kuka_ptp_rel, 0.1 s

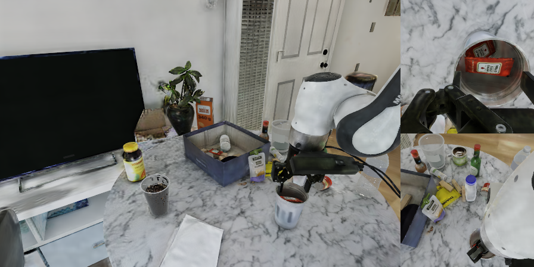R joints -4 9 10 -149 -18 161 70, 444 58 135, 5 -6 -100, 73 68 0, 75. Camera 268 608 587, 65 -62 -45, -70 -71 -2

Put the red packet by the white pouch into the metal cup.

PTP_REL {A1 -0.14, A2 -2.32, A3 0.59, A4 -0.21, A5 2.26, A6 -1.98, A7 -1.70}
GRIP(74.7)
